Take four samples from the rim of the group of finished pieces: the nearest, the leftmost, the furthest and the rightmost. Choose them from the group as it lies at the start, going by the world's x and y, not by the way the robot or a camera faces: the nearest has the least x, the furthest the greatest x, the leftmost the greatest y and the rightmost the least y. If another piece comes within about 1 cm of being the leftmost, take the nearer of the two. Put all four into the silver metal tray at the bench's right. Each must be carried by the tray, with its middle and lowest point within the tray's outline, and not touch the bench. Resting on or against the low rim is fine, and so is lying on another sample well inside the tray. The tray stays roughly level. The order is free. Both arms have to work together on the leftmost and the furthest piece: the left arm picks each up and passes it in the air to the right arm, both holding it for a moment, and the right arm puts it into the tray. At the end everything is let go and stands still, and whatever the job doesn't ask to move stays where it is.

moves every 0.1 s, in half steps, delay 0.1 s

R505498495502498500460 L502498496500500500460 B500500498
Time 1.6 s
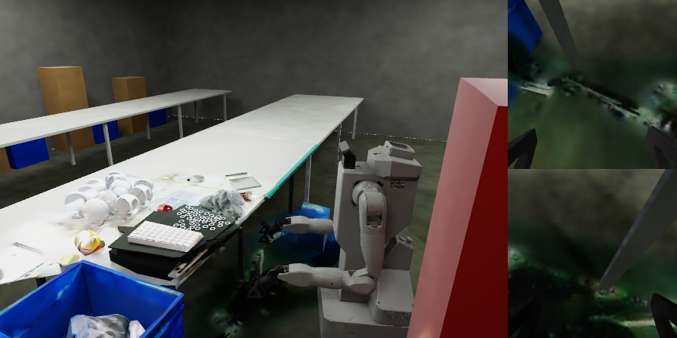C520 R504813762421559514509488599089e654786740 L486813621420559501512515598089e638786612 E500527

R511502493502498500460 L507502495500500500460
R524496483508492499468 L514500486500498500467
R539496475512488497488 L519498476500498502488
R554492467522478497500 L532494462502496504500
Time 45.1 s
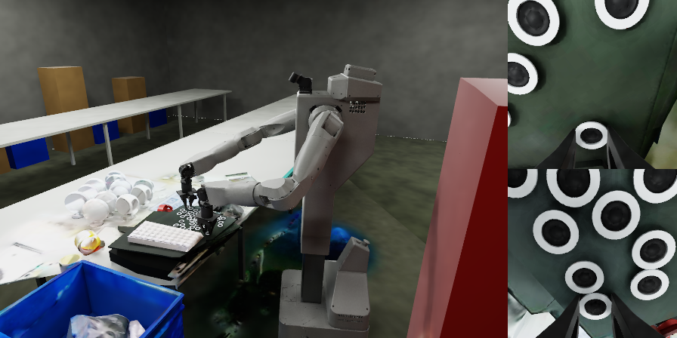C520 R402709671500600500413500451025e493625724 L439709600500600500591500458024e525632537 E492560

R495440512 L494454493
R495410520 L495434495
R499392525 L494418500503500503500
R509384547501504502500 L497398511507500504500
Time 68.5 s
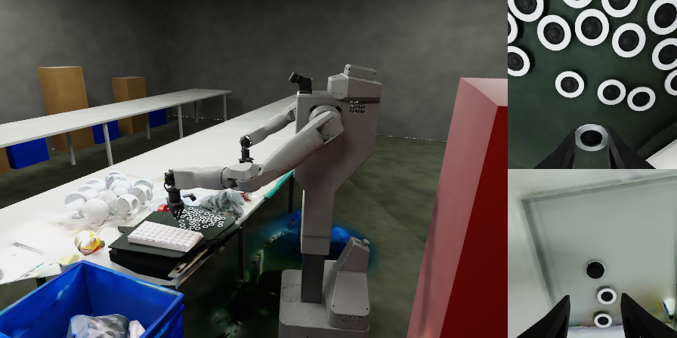C520 R482702797508599489403505477041e574604825 L398697623501600503548502412025e492628570 E492560

R486410487466518482500 L523366525523496502500
R485420490468518482500 L536372534525496502500
R483428484466518482500 L552390548533496499500
R482434480466518482500 L562406560537494498500
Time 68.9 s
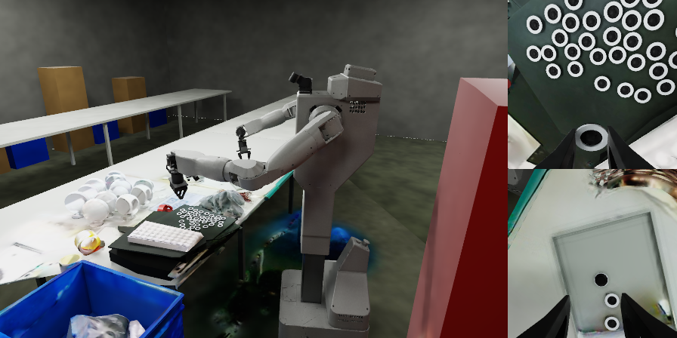C520 R481685795519591464402515487041e573602826 L404672632500598522550519416025e495623561 E492560

R480440470466518482500 L575432571540494495500e535494451
R479444466466518480500 L583450577543494497500e540506454
R476448465466518480500e473518491 L586464581545494496500
R474452464466518480500 L588476582547494496500
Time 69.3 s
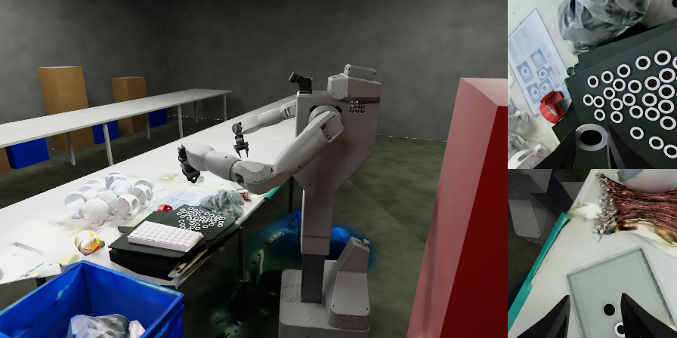C520 R477674789525576440404527495041e569603825 L418658650500586552555543428025e501624553 E492560

R478462456463518479500 L591490585547494496500
R486474454465516476500 L591498583547494496500
R490484472479510485500 L560502546526498495500
R487480468480510487500 L559504550526498495500
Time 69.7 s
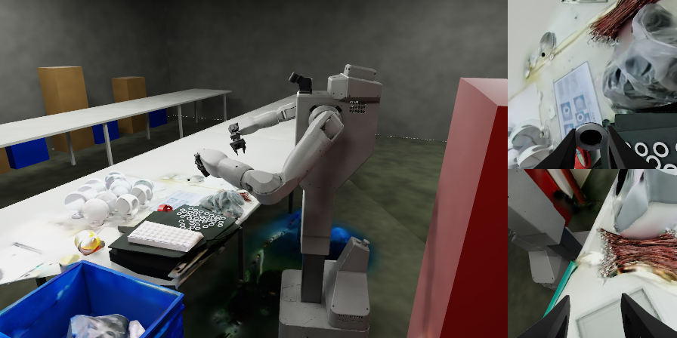C520 R472666781525555421408539498041e564607823 L435656669499563577559563449025e511632548 E492560

R482468457470516481500 L556486572539494500500
R488478470480510487500 L552486556529498501500
R490484461480508487500 L566510563526500495500e536552519
R484472448470514481500e488504495 L569498587538496496500e542570532
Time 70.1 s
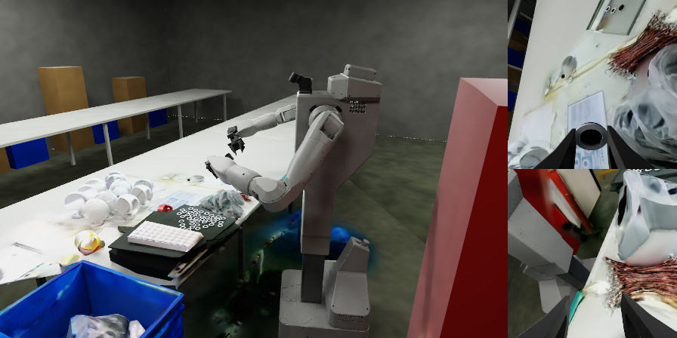C520 R470662774522540411412547499041e562610821 L445656680496546589561571466025e518640549 E492560

R484472434465516478500e492508494 L579490611547496498500e542580549
R486474431470516481500 L595502624542500495500e541584561
R487468429471514485500 L584506612532502496500
R496480431476510486500 L559494598527500499500
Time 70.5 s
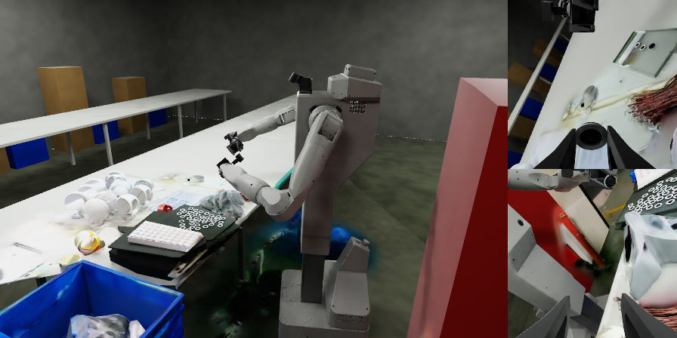C520 R466657762515516402418558497041e561612820 L459657700492519598564576490025e525654558 E492560

R501488435480506489500 L536484581521498501500
R504492439485504490500 L528484573516500500500
R505492447490504492500 L519490563513500501500
R506492453495502495500 L513494557509500502500
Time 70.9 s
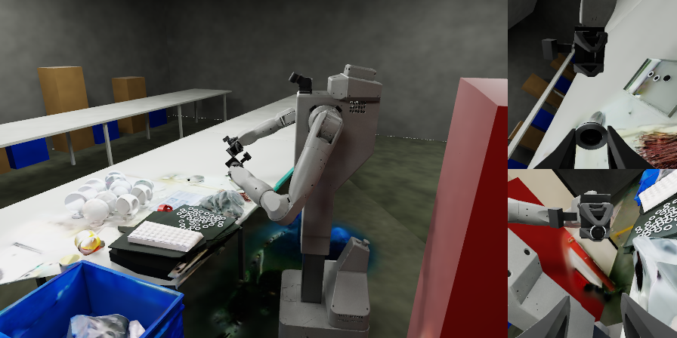C520 R466656750510503401423563494041e561615819 L467655716491504600564577502025e528664570 E492560

R506494461 L509494549
R503492466 L503492543502502501500
R502492470 L496488532
R504492476 L493488527
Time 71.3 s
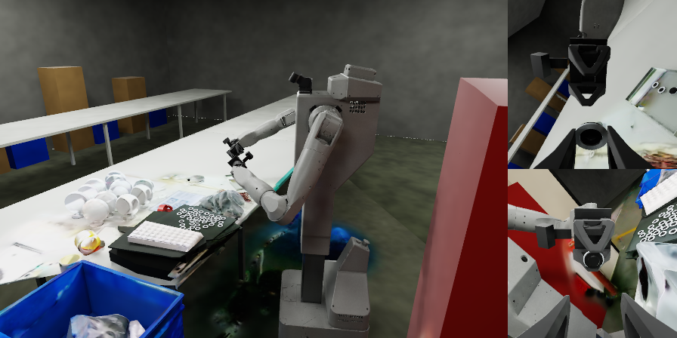C520 R467656742509502400423564494041e561616819 L469656726491501600565576505025e528668578 E492560

R502492485 L492488517
R501492489 L494490510e500502515
R498492494 L494492502e502500508
R499490496 L496492499
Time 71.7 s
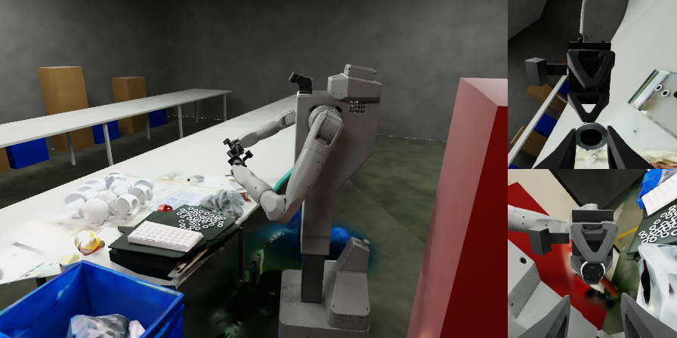C520 R467656740509502400423564494041e561616819 L469655730491500600564576506025e527669581 E492560

R499490498 L497494497
R499492498 L495494497
R499492498 L495494497
R500492500 L497494497
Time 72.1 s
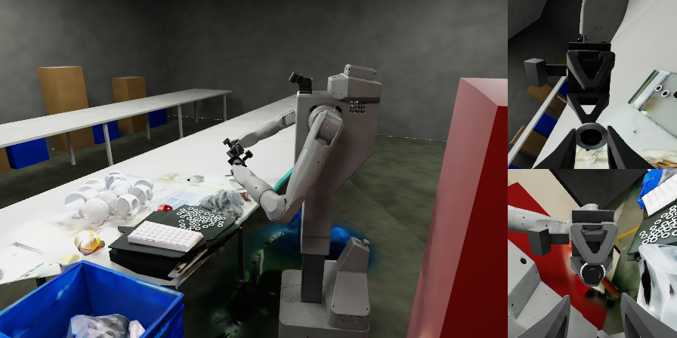C520 R467656739509502400423564494041e561616819 L469655730491500600564576505025e527669582 E492560

R500492500 L498496499
R500494500 L500494500
R500496500 L500496500
R500496500 L500496500
R500496500 L500496500
R500496500 L500496500
L500496500
R500496500 L500496500
L500496500
L500496500
hold
R501496496
R500496494
R502498485
R503498479 L500496500
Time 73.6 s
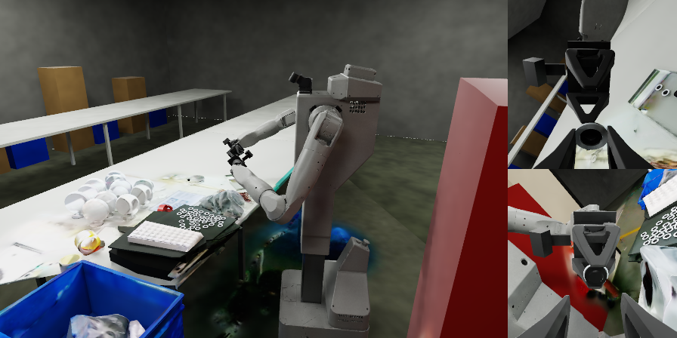C520 R467655738509502400424564494041e560617819 L468655729491501600564577505025e527669582 E492560

R504498470
R505500465
R506500467
R505498472
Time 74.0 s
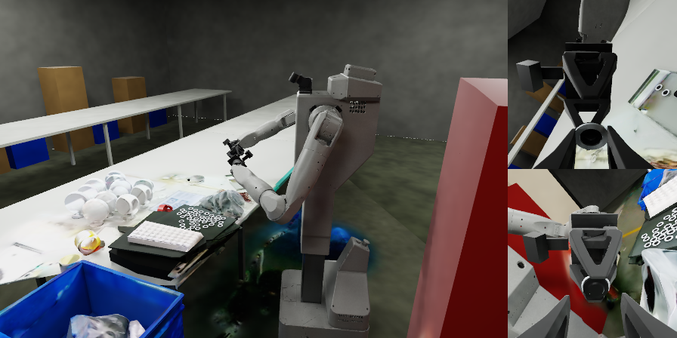C520 R467655733509502400423564494041e560617818 L468655729491501600564577505025e527669582 E492560

R503500479
R502498483
R503498487
R502498491
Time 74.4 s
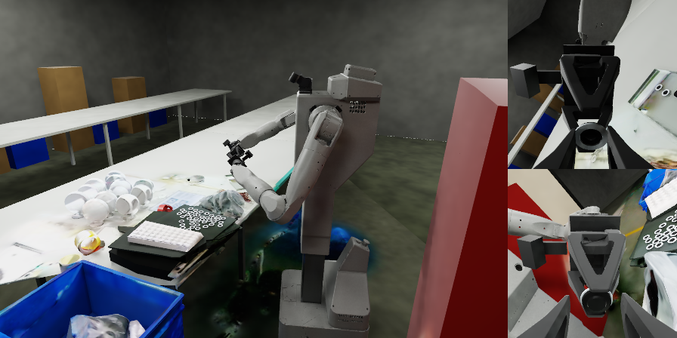C520 R468655729509502400423564494041e559618818 L468655729491501600564577505025e527669582 E492560

R501500496
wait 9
R500496500 L498496501
hold
hold
R500496500500500500477
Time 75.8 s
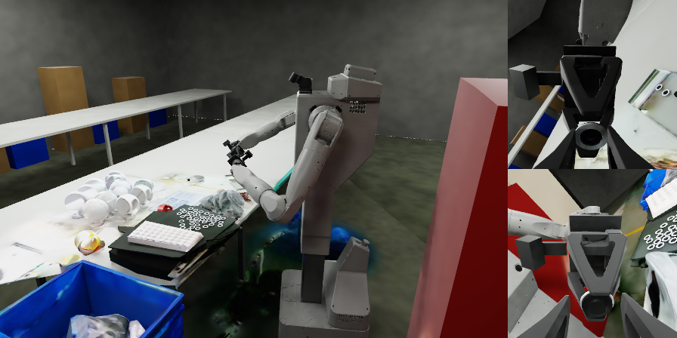C520 R468655728509501400424564494041e559618818 L468655729491501600564577505025e527669582 E492560

R500496500498500501477
R500496500498500501489
R500496500500500500494
R500496500500500500494
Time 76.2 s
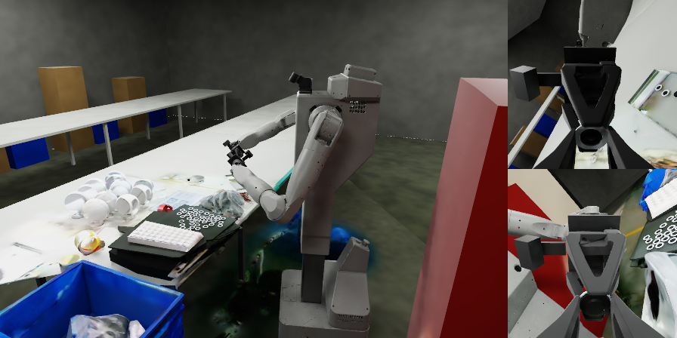C520 R468656728509501400424564494025e559618818 L469655729492501600564577505025e527669582 E492560

R500496500500500500494
R500496500500500500504
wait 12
L500496500502500499518
L500498500502500499518
L502498499500500500512
L502496499
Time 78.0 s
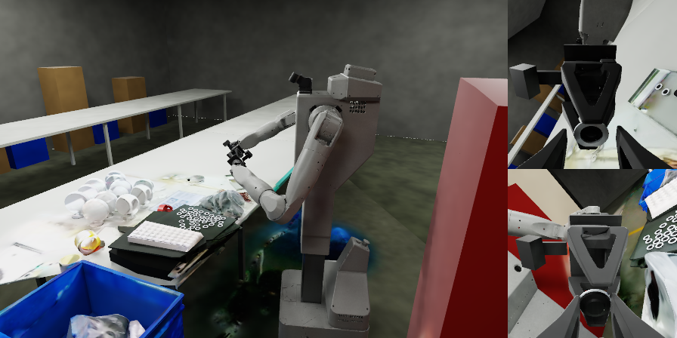C520 R468656728509501400424564494025e559618818 L468655729491501600564577505041e527669582 E492560

L502496501
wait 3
L502496499
R500496506 L501496496
R499496511 L500498492
R499498527501498502500 L502496483
R497498542502498501500 L502496475
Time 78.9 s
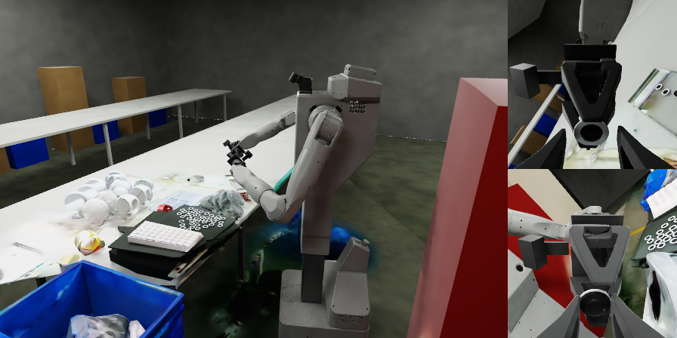C520 R468655729510500401424564493025e559618818 L468655729491501600564577505041e527669581 E492560

R495504568512496507500 L501498458
R496504584520494511500 L503500448
R498510602529490517500 L504500431
R502514607535486522500 L505502418
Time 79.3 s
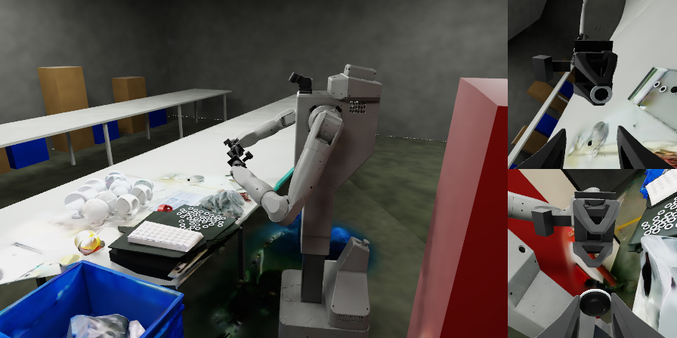C520 R469658741516510402421561494025e560616819 L469655721492500600564577505041e530667574 E492560

R505518596540482525500 L507502403
R511526586542480526500 L510502396
R516528574543480528500 L510504392
R520528567542480526500 L510504390
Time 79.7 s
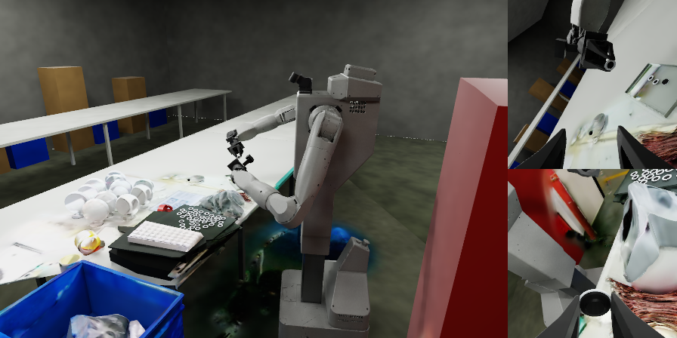C520 R471664760524542412412547498025e561610821 L470654703491500600564577506041e536661559 E492560

R524530560542480526500 L510504390e548450417
R523534556542480526500 L510504390e549446421
R526538551542478526500 L513508393
R526542549542478526500 L516510396
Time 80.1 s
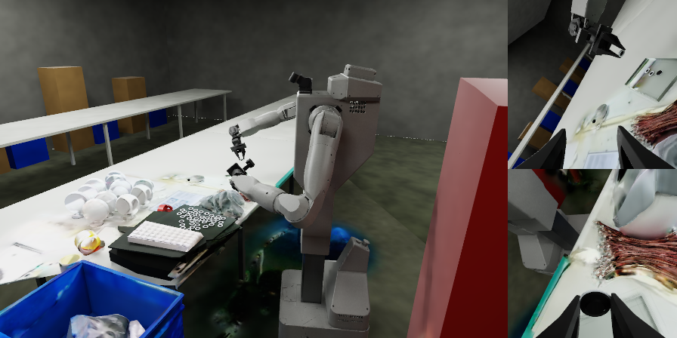C520 R475673772525571435405530496025e565605823 L471653682491499600563577506041e544651543 E492560

R526548543542478526500 L512506399
R525552541542478524500 L507500401
R524562537542478524500 L509500411
R521568534542480524500 L509502419
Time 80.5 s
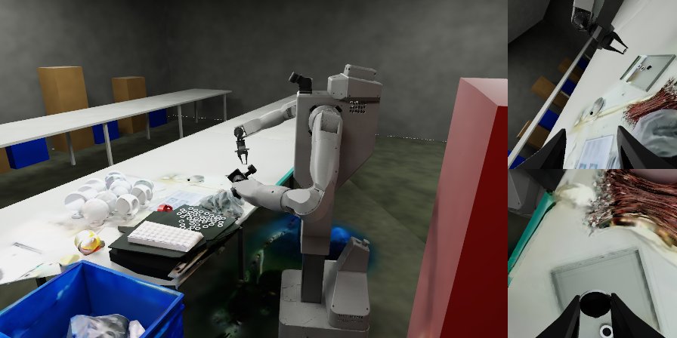C520 R479685781517592465402514487025e570602825 L473654662491500600563577506041e550638530 E492560

R521578525537482521500 L511504431
R525586522534482518500 L508502436
R521584517526486512500 L505500443
R515580508519490509500 L504500447
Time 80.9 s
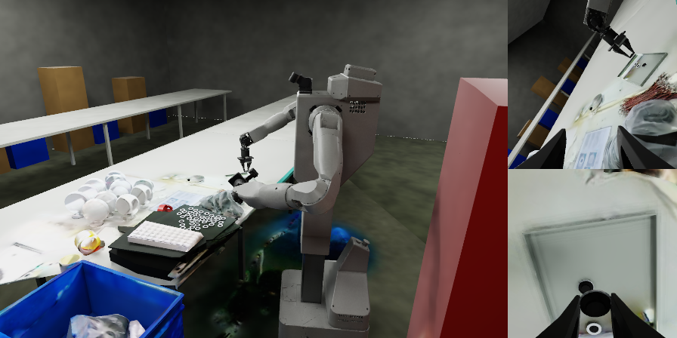C520 R482701788504600492403502476025e573604825 L475654650492500600563577505041e554627522 E492560

R507570504512494505500e495532491 L504500453
R503562497507496502500e491534490 L503500458
R506558498 L503498464e513470488
R512558499 L501498467e513474488
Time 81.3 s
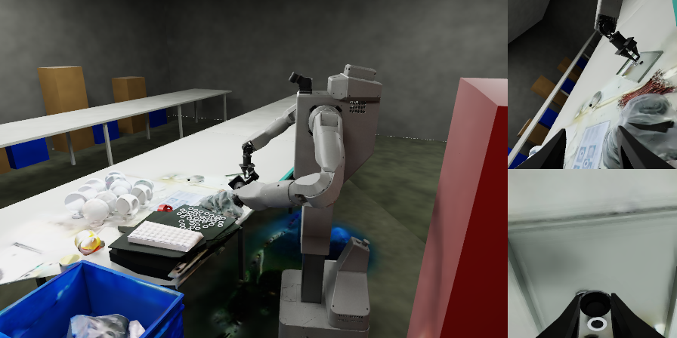C520 R482713789499600500404499472025e573609824 L476654641492500600563577505041e556619518 E492560

R508542500 L505502474
R500528500 L506506478
R499516498 L502500485
R499510498 L501498489
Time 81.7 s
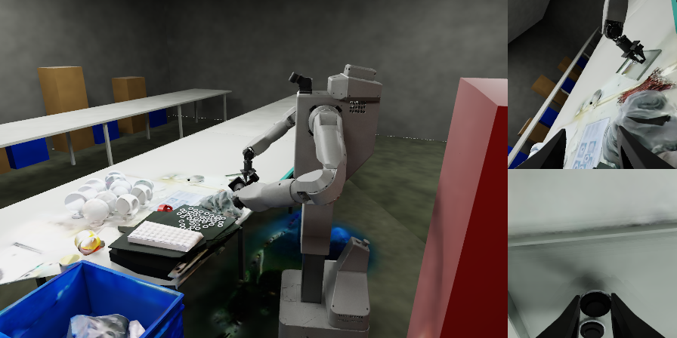C520 R484722789501600501404501472025e571612823 L476654637492500600564577505041e558616516 E492560

L500498494
L501498496
hold
hold
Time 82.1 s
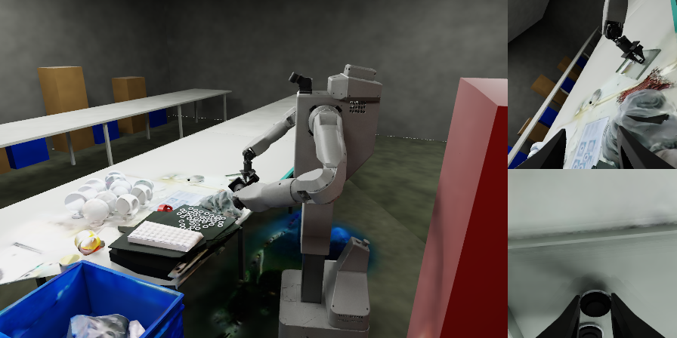C520 R484723789501600501404501472025e571613823 L476654636492501600564577505041e558615516 E492560

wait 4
R500496500
R500496500
R500496500
R500496500
R500496500
R500496500500500500518
R500496500500500500518
R500496500500500500511
hold
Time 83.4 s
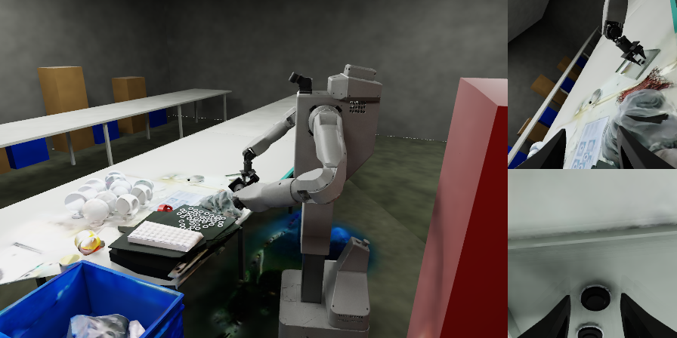C520 R484723789501600501404501472041e571613823 L476654635492501600564577505041e558614516 E492560

R500496500
hold
R500496500
R501496502
R500488500
R500482500
R497466503
R496450501
R485428512
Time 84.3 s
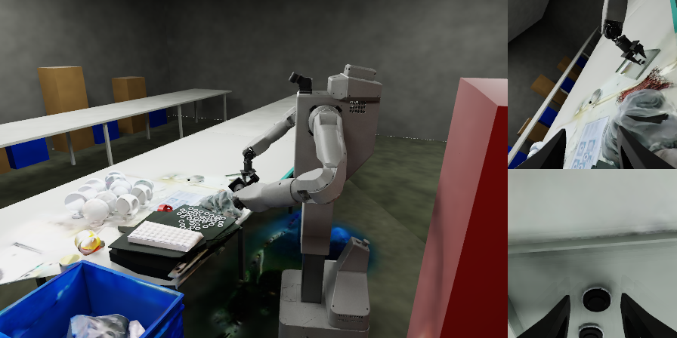C520 R484721788502600500404502471041e571612823 L476654635492501600564577505041e558614516 E492560

R478416518
R471418522
R467422523
R463436524
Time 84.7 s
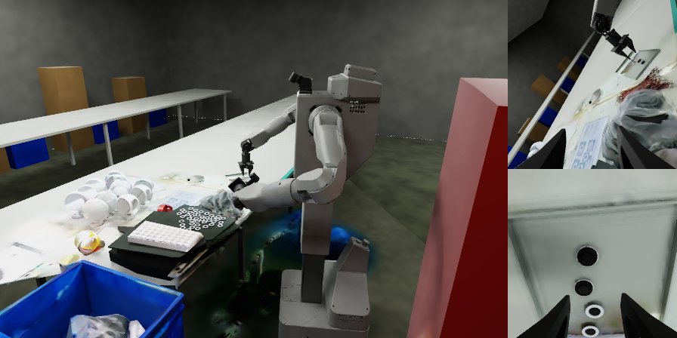C520 R480706791501600501404501471041e573607824 L476654635492501600564577505041e558614516 E492560

R462446527
R464458526
R467466523
R472474518
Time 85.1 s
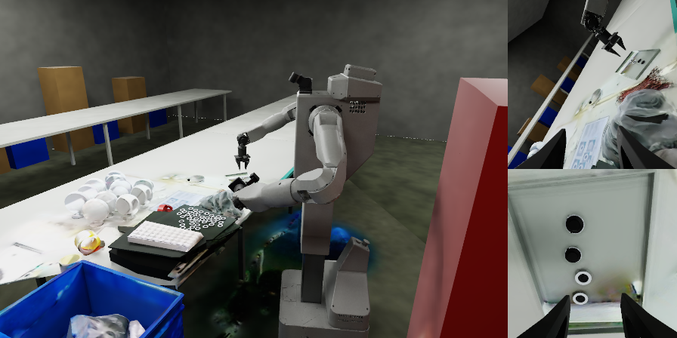C520 R474697797501600502404501471041e571605825 L476654635492501600564577505041e558614516 E492560

R476478511
R483484505
R488488503
R494492500
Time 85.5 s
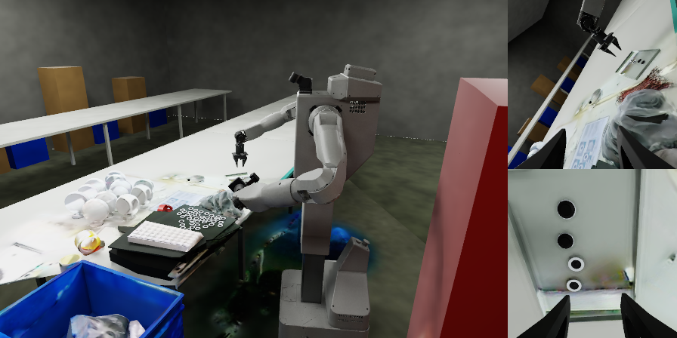C520 R470694799501600502404501472041e570605825 L476654635492501600564577505041e558614516 E492560

R498494499
R498494499
R498494499
R498494499
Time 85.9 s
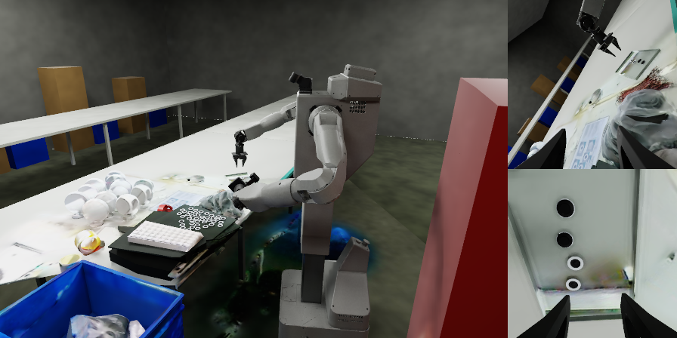C520 R470694799501600502404501472041e569605824 L476654635492501600564577505041e558614516 E492560

R498494499
R498494499
R498494501
hold
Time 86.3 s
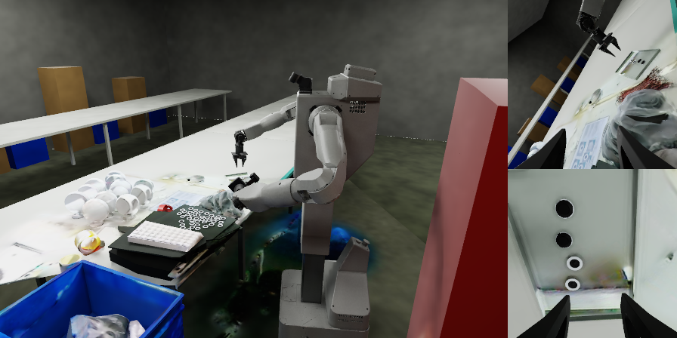C520 R469694799501600501404501472041e569605824 L476654635492501600564577505041e558614516 E492560

hold
hold
hold
hold
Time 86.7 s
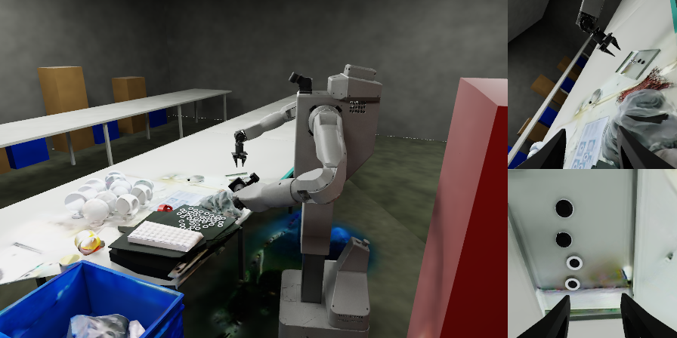C520 R469694799501600501404501472041e569605824 L476654635492501600564577505041e558614516 E492560

done
